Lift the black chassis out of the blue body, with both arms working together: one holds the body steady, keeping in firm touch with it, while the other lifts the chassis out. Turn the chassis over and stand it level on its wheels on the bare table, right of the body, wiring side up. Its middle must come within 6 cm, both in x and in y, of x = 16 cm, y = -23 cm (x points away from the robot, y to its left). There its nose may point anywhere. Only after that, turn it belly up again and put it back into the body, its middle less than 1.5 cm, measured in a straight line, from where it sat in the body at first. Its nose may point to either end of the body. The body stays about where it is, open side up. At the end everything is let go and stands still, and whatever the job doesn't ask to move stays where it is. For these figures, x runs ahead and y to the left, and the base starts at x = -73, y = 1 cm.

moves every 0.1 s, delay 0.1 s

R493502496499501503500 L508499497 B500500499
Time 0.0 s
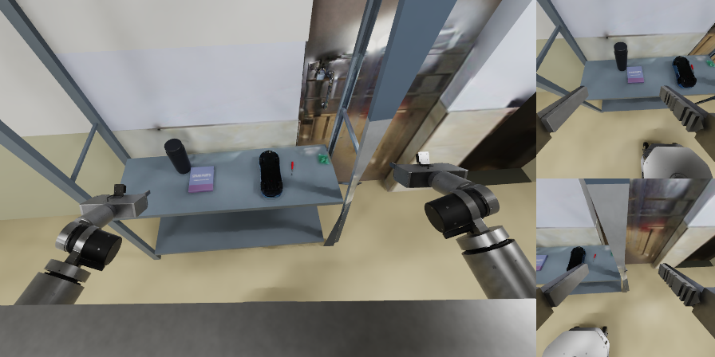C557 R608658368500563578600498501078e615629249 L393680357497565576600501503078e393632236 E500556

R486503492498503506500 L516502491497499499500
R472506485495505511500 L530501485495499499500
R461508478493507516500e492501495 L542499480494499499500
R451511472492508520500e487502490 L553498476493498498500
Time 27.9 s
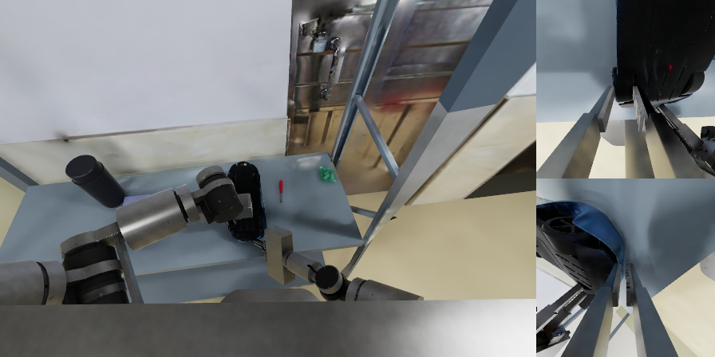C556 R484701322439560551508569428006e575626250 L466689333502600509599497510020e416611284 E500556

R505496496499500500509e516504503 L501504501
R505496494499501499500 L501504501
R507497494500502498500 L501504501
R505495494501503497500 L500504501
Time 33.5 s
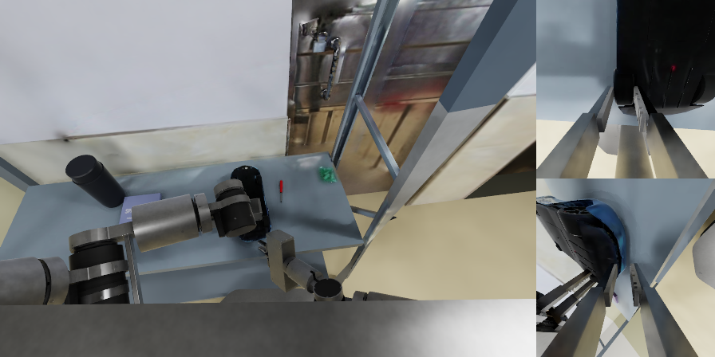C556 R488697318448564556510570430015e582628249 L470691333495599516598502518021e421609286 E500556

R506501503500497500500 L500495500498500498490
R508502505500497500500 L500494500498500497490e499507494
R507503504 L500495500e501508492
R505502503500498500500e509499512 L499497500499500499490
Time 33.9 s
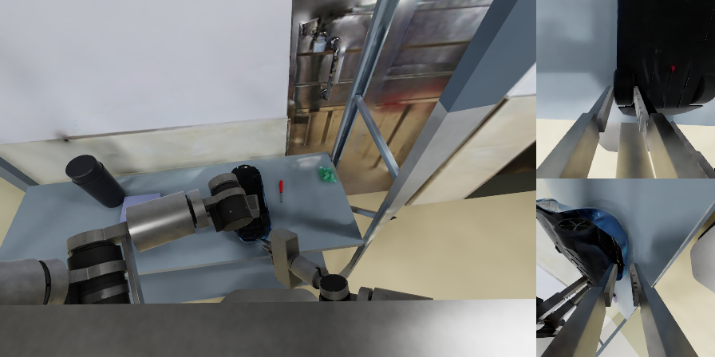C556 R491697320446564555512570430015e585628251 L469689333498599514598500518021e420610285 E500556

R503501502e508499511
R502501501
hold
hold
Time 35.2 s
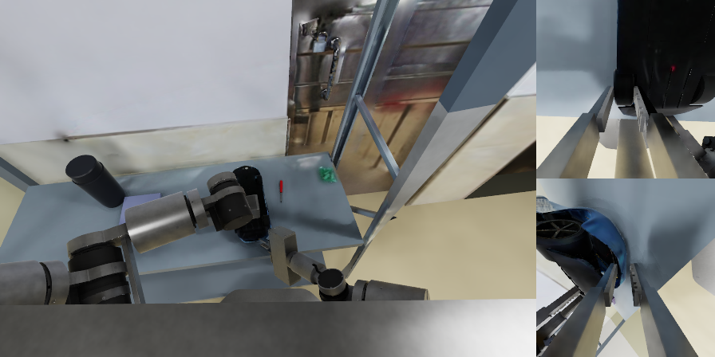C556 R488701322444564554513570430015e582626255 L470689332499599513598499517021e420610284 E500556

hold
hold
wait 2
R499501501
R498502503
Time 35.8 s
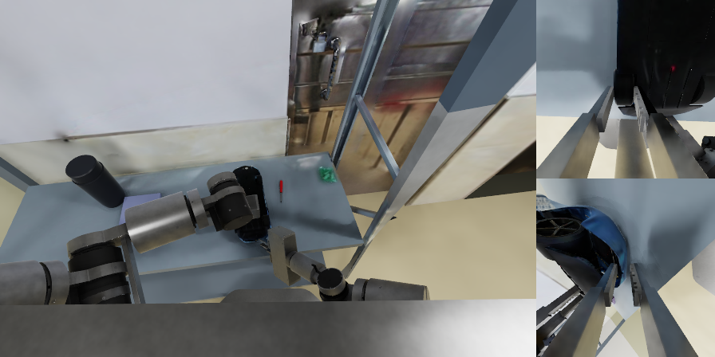C556 R489701322445564554513570430015e582626256 L470689332499599513598499517021e420610284 E500556

R498503504
R496504504
R496503503
R497502502
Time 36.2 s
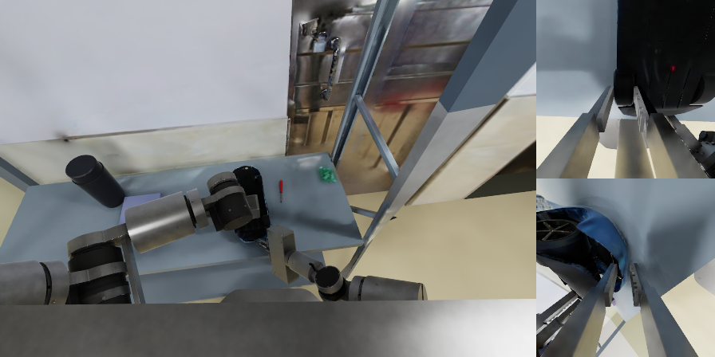C556 R488702324445564554514570430015e580625257 L470689332499599513598499517021e420610284 E500556

R498502502500500500491e498497508
R499501501500500500491e500498507
hold
hold
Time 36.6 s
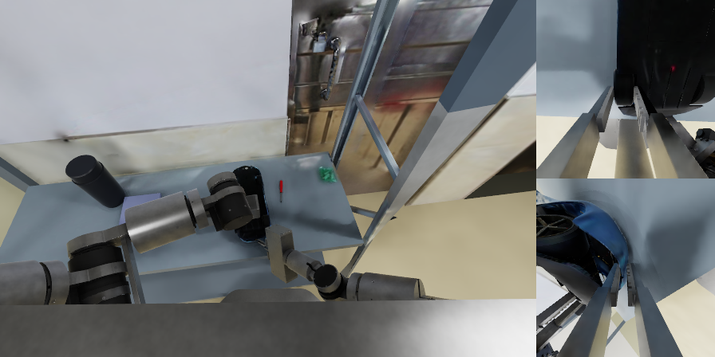C556 R487703324445564554514570430008e579624259 L470689332499599513598499518021e420610284 E500556

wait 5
L500499500
L500498500
L500495500
L500492500
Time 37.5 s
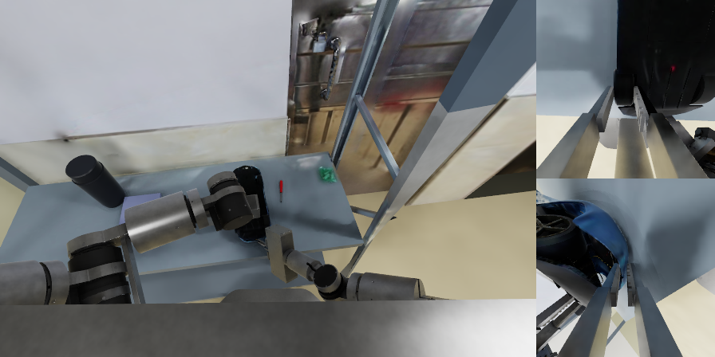C556 R487703324445564554514570430008e579624259 L470687332499599513598499517021e420610284 E500556

L500491500
L500489500
Re502498507 L500487501
Re502498508 L500486501
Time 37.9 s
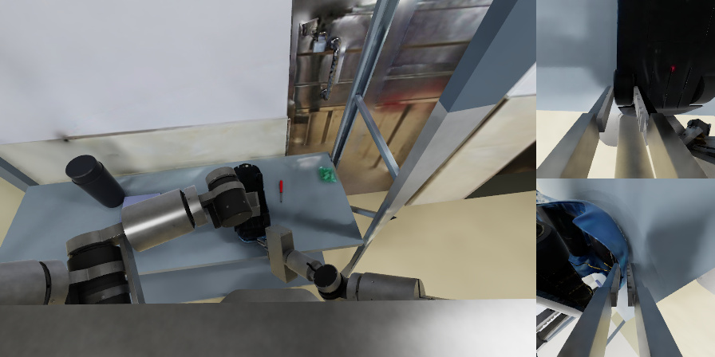C556 R487703324445564554513570430008e579624259 L470682332499599513599499517021e419610285 E500556

R500501500 L500484502500500499490
L499483503
R497501499500501500500 L497482504501500496490
R496501499 L495481505501500493490
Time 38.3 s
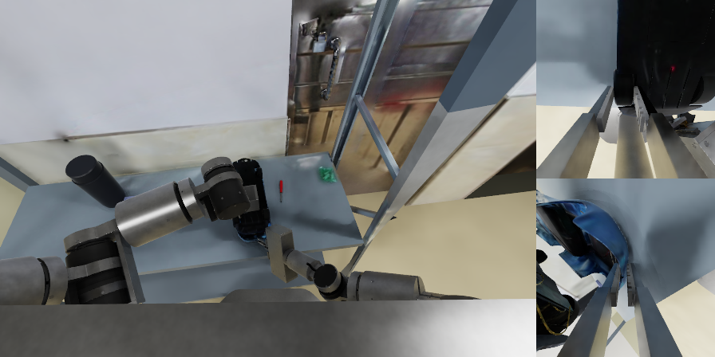C556 R487703324445564554513570430007e579624260 L470674334502599514598495517021e417610286 E500556

R494500498500502500500 L493482506501500493490
R494500498 L493481507501500492490
R494500497500502500500e494497505 L493482506501500492490
R494500498e493496506 L493484506501500493490
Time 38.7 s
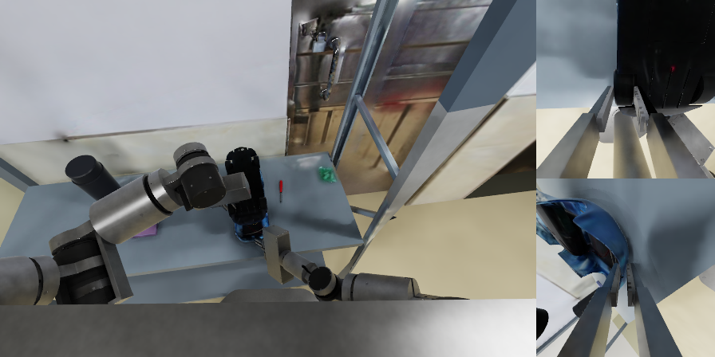C556 R485703323447564556511570430007e576623260 L467666337514598516597483517021e410612287 E500556

R496500499 L495489504501500495490
R497501499500501500500 L497494502500499497490
L499498501
Le495498504
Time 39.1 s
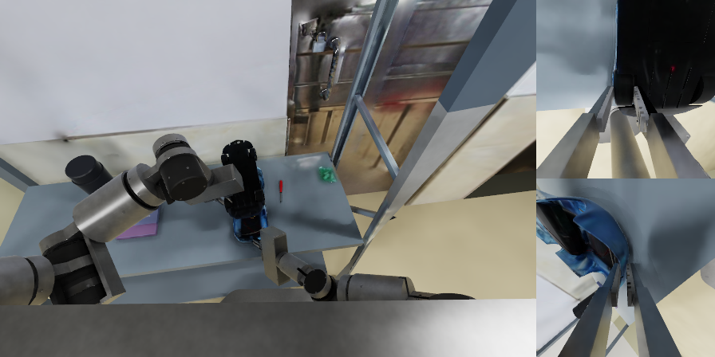C556 R483703323448564556510570429007e574622260 L466662338519597516596478517021e406612287 E500556

Le495498503
hold
hold
hold
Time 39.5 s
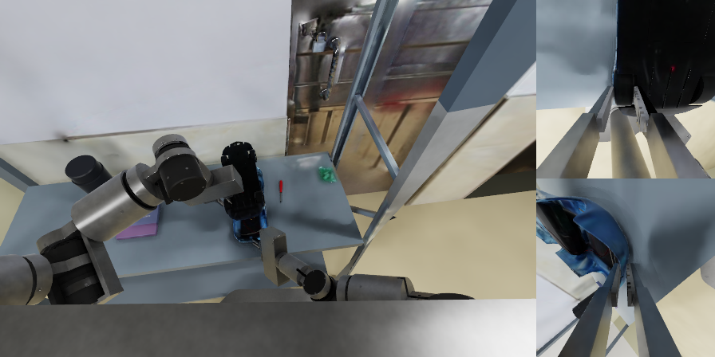C556 R483703323448564556510570430007e574622260 L466663337519597516596478517021e405612287 E500556

hold
hold
L501499499501501496490
L502499498501501493490
R500500500500500500511 L505499497501501487490
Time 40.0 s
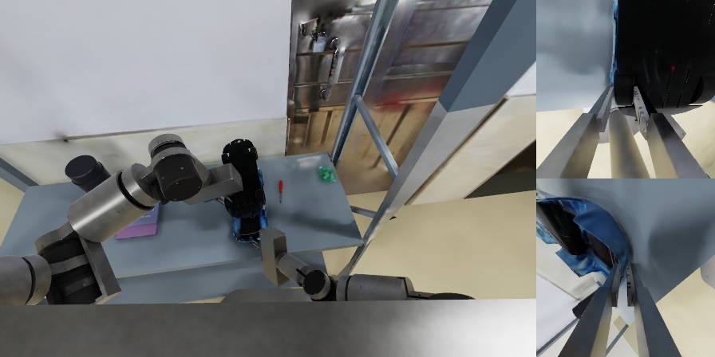C556 R483703323448564556510570430007e574622260 L466661338524595517595473516021e402614285 E500556

R500500500500500500511 L507499496501501481490
R501500499 L507499495501501479490
R502499498 L507499494502502479490
R505494495e515503506 L507499493502502478490e472516474
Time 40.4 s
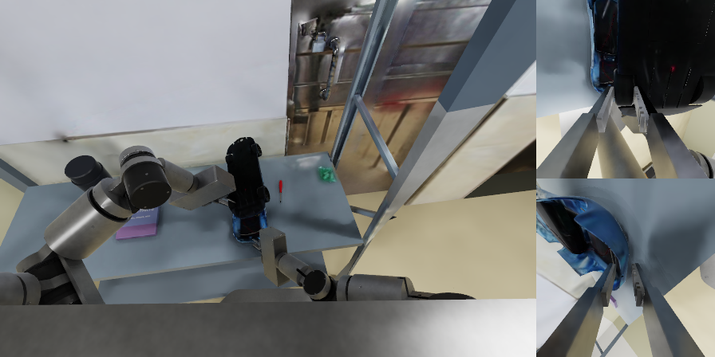C556 R483702323448564556511571430017e576623261 L470660336553583519582445512021e392621276 E500556

R509490492e522505506 L506499493501501478490e474514473
R513480493504499502540 L506499493501501478490
R515471495509498503540 L507498494501501478490
R518461502517495505539 L508497493501501477490
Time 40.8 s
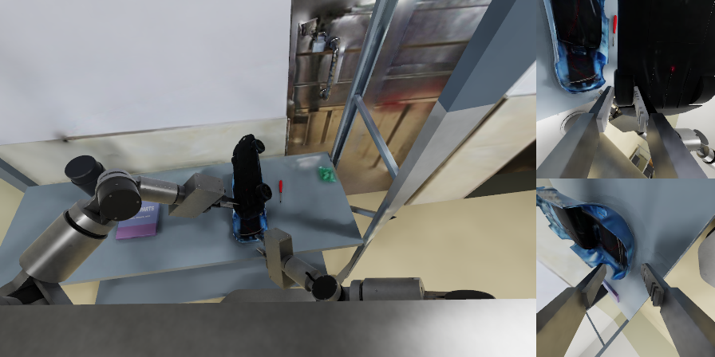C556 R488693320445559559510575435058e588625262 L473658333578559519559420508021e383626266 E500556

R519451509523493507520 L507497494501501477490
R519445512527492508500 L507498494500501478490
R521445514528493508500 L507497495501501478490
R516444514528492508500 L508495494501502477490
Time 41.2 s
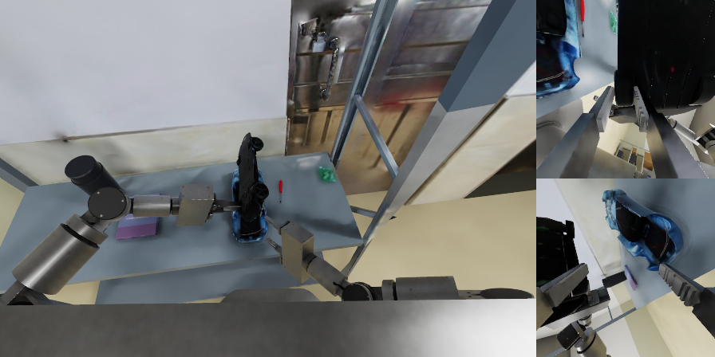C556 R496670324433526569503595468078e603624265 L476657331594529518529404503021e382628260 E500556

R516448514526493507500 L508494494500502477490
R506456516520495505500e510491517 L506496496500501482490
R496463518514496504500 L504497498500500486490
R486474518507498502500 L503498499500500492490
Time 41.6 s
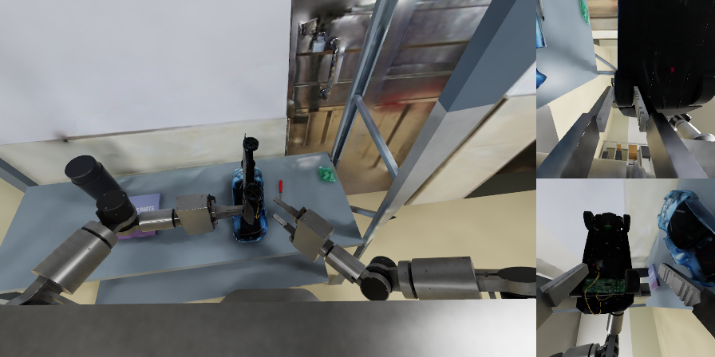C556 R498651331425499567496600497078e608620273 L478656329599502517502400502021e387629260 E500556

R481483520
R484488514
R489492509
R495496505
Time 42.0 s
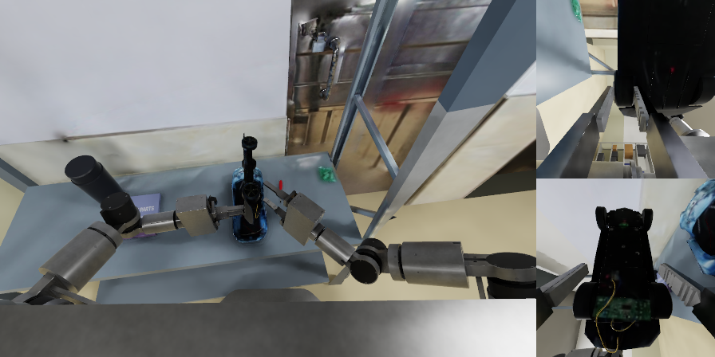C556 R492645337425497566495600499078e604618277 L479656329599500517500400503021e389628261 E500556

hold
hold
hold
R496500503
R493500505
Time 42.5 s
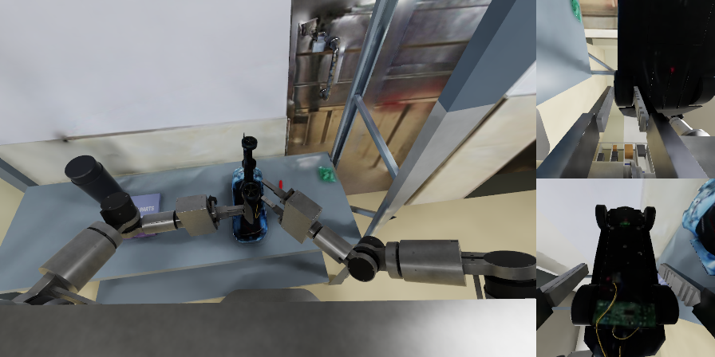C556 R491645338425497567495600499078e601618278 L479656329599500517500400502021e389628261 E500556

R488500509500501501500
R485501514500502502500
R488501511
R491501507
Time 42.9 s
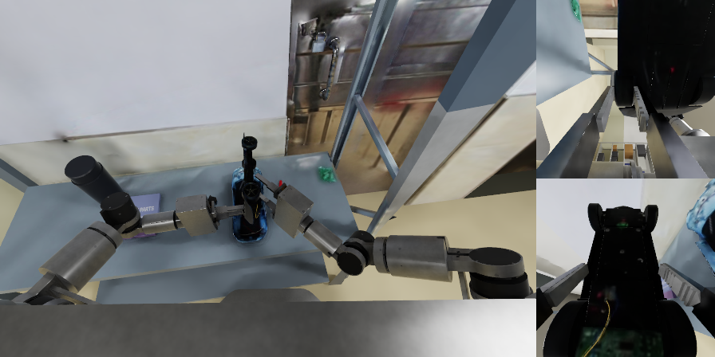C556 R486645343427496568494600499078e595617279 L479656329599500517500400502021e389628261 E500556

R495500504
hold
hold
hold
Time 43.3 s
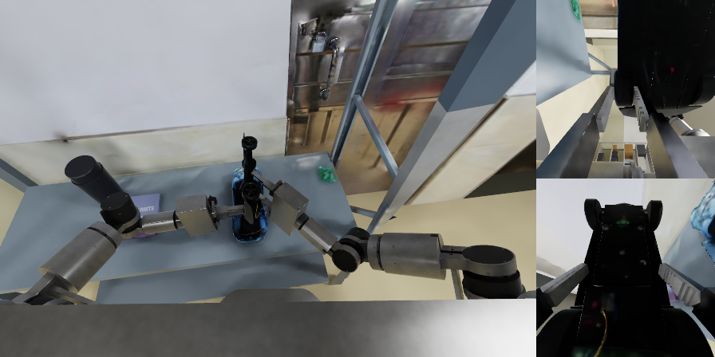C556 R484645344427496568494600499078e592616279 L479656329599500517500400502021e389628261 E500556

R497500502
R495500504
R494500504499500501500
R493499505
R496499503500500500460
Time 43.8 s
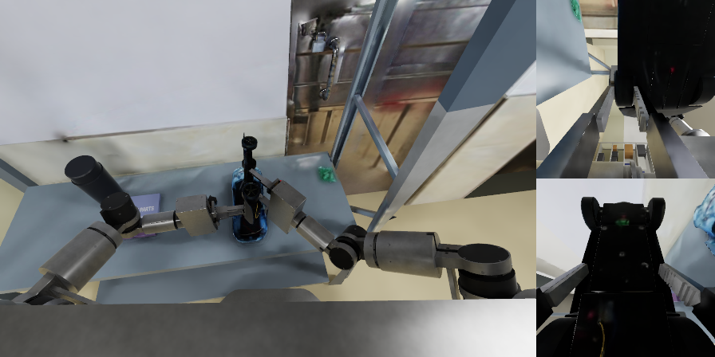C556 R482645346427496568493600499078e590616280 L479656329599500517500400502021e389628261 E500556

R499500500500500500460
R500501500500500500460
R500501500500500500460
R500500500500500500460
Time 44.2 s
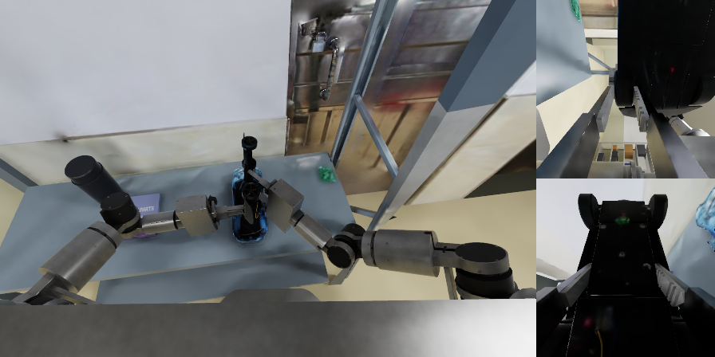C556 R482645346427496568493600498061e589616280 L479656329599500517500400502021e389628261 E500556

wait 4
L499501500500500500517
L499500499500501499517
R500501500 L493500499500500499508
R501501500500500499490 L488501499
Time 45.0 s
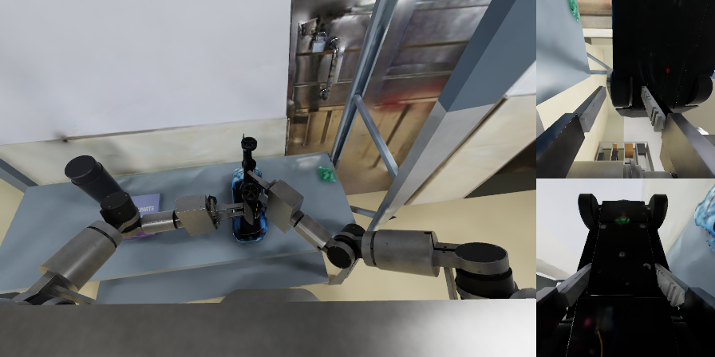C556 R482645346427496568493600498061e590616280 L478654329599498517498400501038e388628261 E500556

R505505500501500492490 L483501497
R509510500501500486490 L478501496
R515516500500500478490 L483501497
R517518501500500474490 L490502498
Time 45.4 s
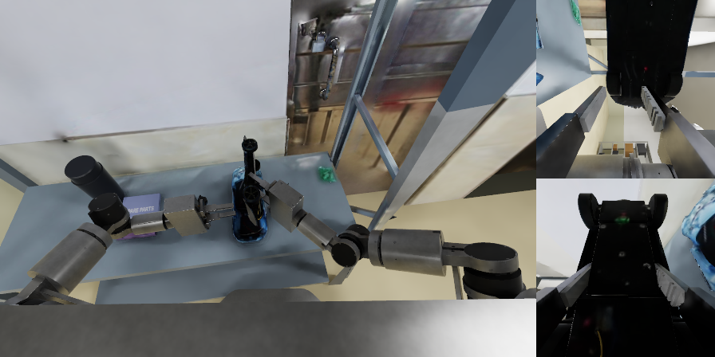C556 R485649346427511568516599502061e595617279 L471655328599499517498400501038e385628260 E500556

R513513500499500483490 L496501499
R512511500499500485490
R511511500500500485490
R514516499498500480490
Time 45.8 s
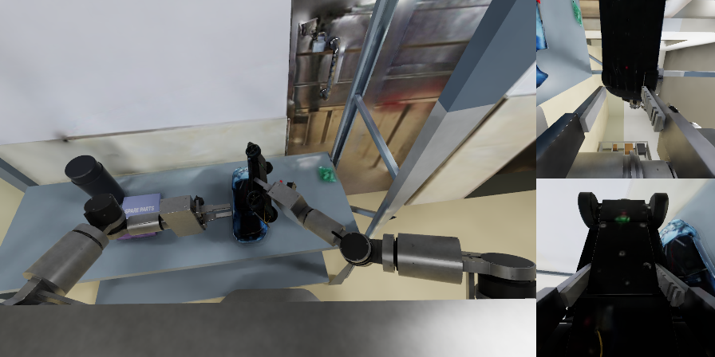C556 R491654346433529568541591502061e601617279 L470655328599499517498400501038e384628259 E500556

R520520499500499470490
R523524498499500467490
R526523501500500469490
R529524502500500470490
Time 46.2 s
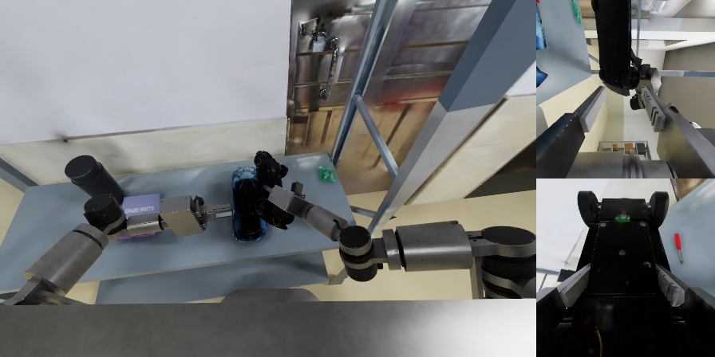C556 R501663346452555568578563504061e600610287 L470655328599498517498400501038e384628259 E500556

R533527503500500472490
R537529504500500475490e493498502
R539531505500500476490e494503497
R540532505500500476490
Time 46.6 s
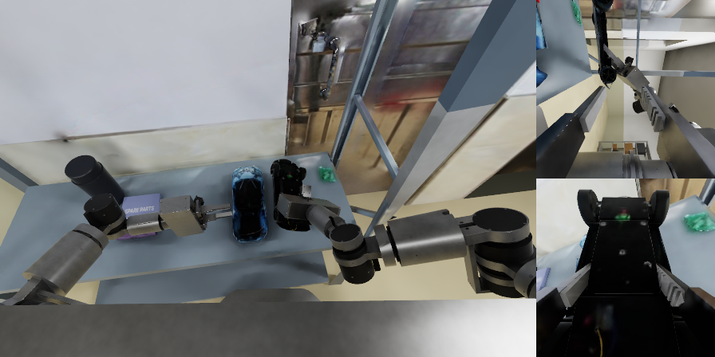C556 R517675348478569569596526504061e595606291 L470655328599498517498400501038e384628259 E500556

R535531505500500480490
R529532504500500484490
R519533501500499490490
R510533500500499496490
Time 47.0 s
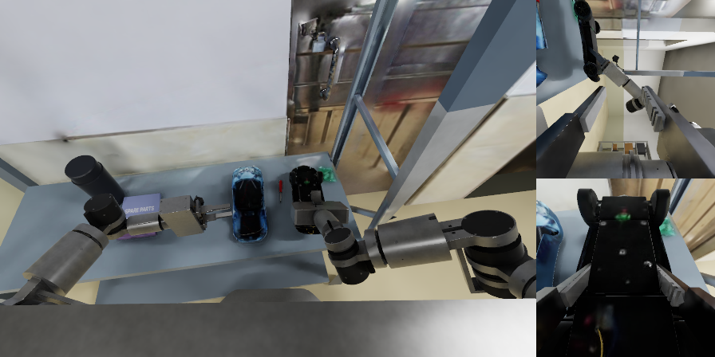C556 R530688351496571570600502504061e591608289 L470655328599498517498400501038e384628259 E500556

R504529499
R503525499e493513485
R500519498e494511487
R499516497
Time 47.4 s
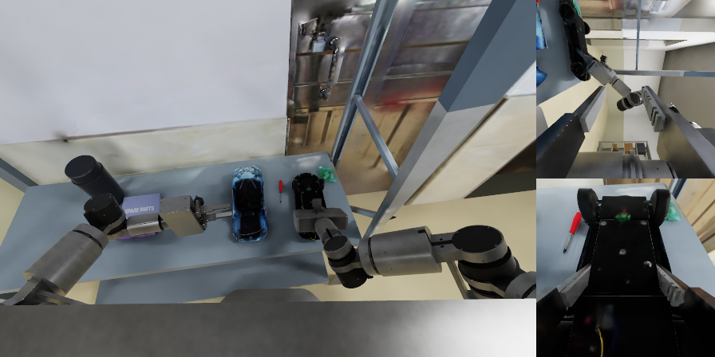C556 R532699351497572570600500505061e588612285 L470655328599498517498400501038e384628259 E500556

R498510498
R499506498
R499503499
hold
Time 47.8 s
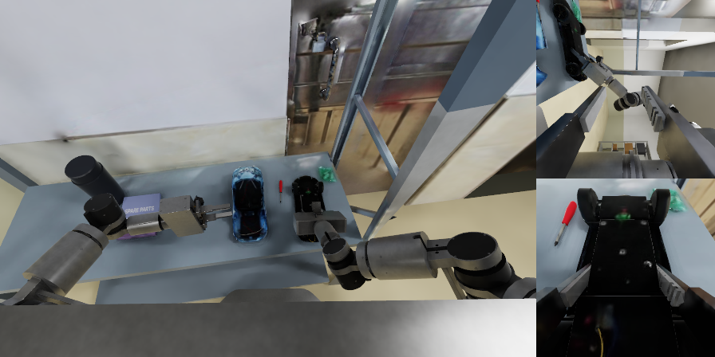C556 R532702351496571570600500505061e586613283 L470655328599498517498400501038e384628259 E500556

hold
hold
R499501499500500500518
R499501500500500500518
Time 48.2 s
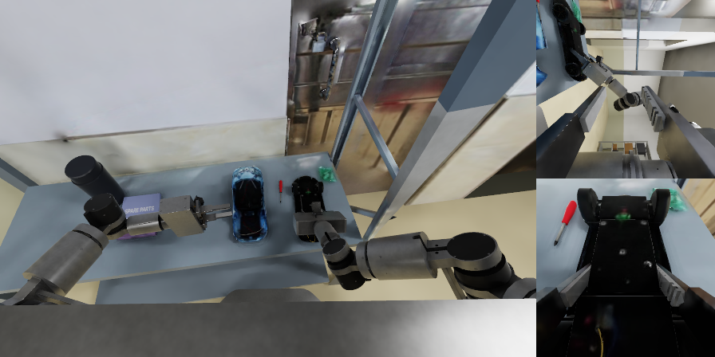C556 R532702351496571570600500505067e586613283 L470655328599498517498400501038e384628259 E500556

R500500500500500500511
hold
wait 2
R500499498
R500497496
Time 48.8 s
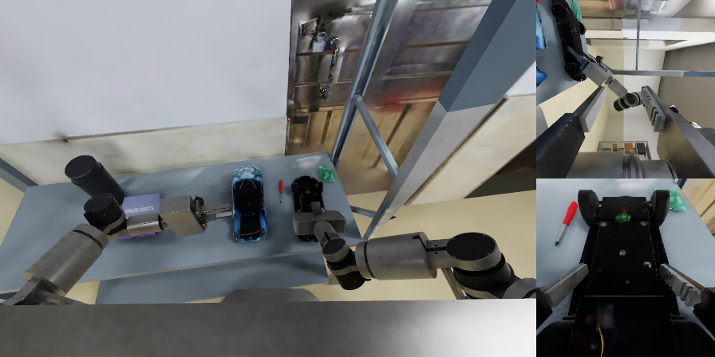C556 R531701350496571570600500505079e587613283 L470655328599498517498400501038e384628259 E500556

R501491491
R501486486
R501488489
R501491492
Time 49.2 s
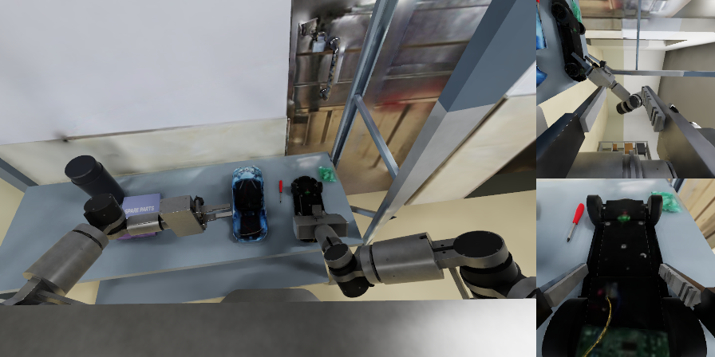C556 R531697345496572570600501505079e590613284 L470655328599498517498400501038e384628259 E500556

R501496496
hold
hold
hold
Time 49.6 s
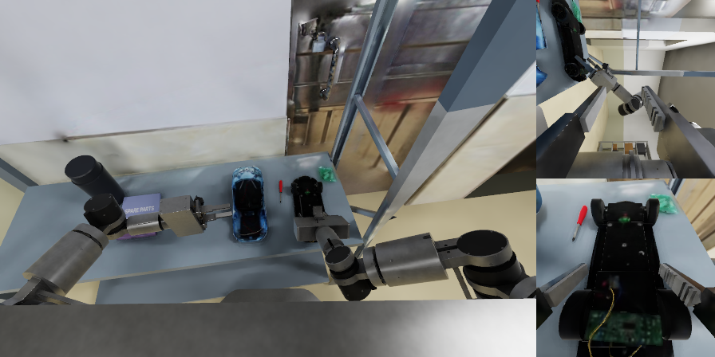C556 R531696344496572570600501505079e591613284 L470655328599498517498400501038e384628259 E500556

R500502503
R500504505501500499500
R500507508
R500510510501500500500
R499510510
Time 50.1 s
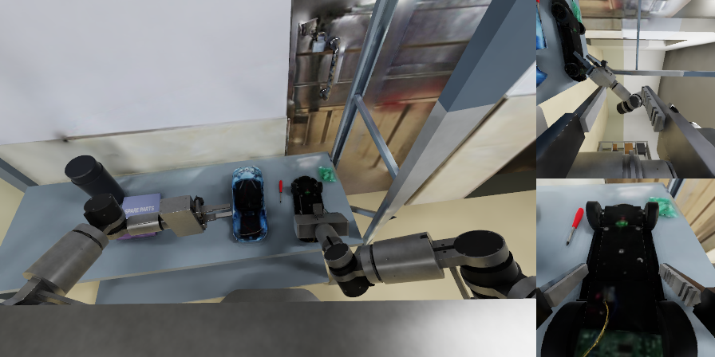C556 R532698348497570571600499504079e589613283 L470655328599498517498400501038e384628259 E500556

R499509509
R499507506
R499505504
R499502502500500500460
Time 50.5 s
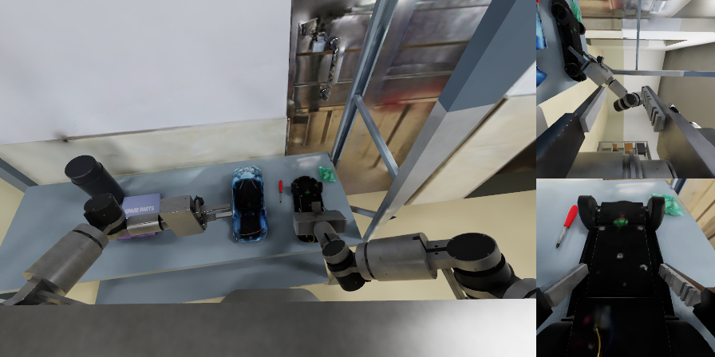C556 R532701351497570571600499505079e586613282 L470655328599498517498400501038e384628259 E500556

R500501500501500500460
R500501500500500500460
R500501500500500500460
R500500500500500500460
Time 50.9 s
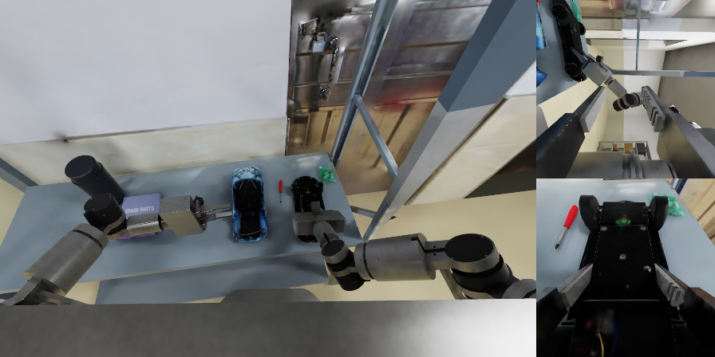C556 R532701352497570572600500505061e585613282 L470655328599498517498400501038e384628259 E500556

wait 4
R500497500
R500494499
R499486500
R499478501
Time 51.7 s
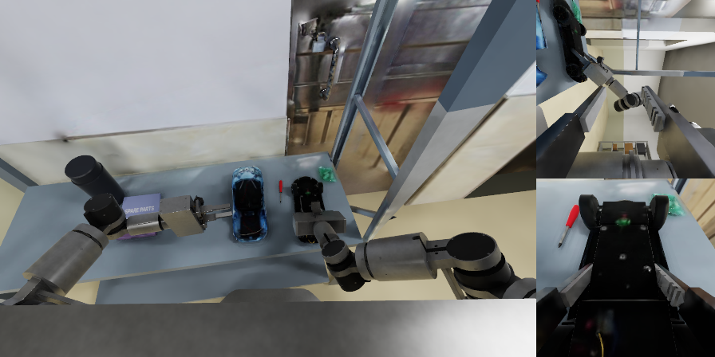C556 R531698350497570571600499505061e587612284 L470655328599498517498400501038e384628259 E500556

R496470501
R492465500500500502490
R483464499500500509490
R473465496499500515490
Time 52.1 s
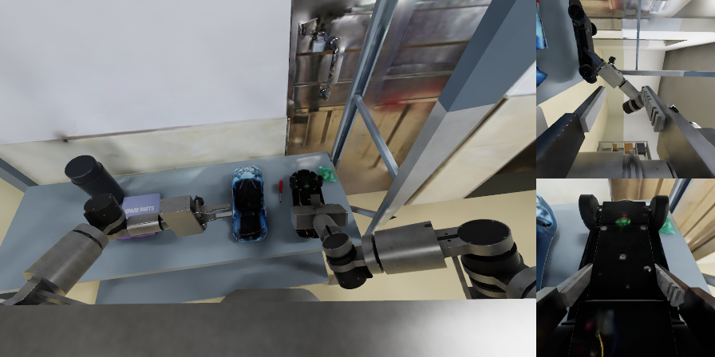C556 R527684350492570571600505505061e592609288 L470655328599498517498400501038e384628259 E500556

R465467495499500520490e512503498
R459468494499499524490e510508493
R460470492498499525490
R460470493498500525490
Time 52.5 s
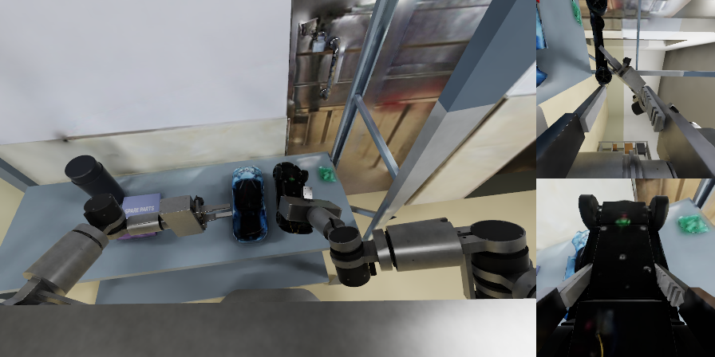C556 R510670347469565569592539505061e597611287 L470655328599498517498400501038e384628259 E500556

R465473495499500528490
R470475497499499530490
R474478498498499531490
R477480500499500533490e503529459
